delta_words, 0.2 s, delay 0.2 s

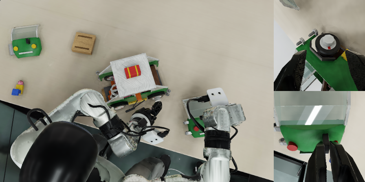R 240 839 163, -2 99 11, 98 0 19, 8. L 53 859 213, 46 62 63, -68 71 -21, 54. Camera 928, 0 95 30, 100 0 0

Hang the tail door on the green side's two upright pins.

R right 0 close 8 L left 4 down 7 away 1 tipaway 1 open 1
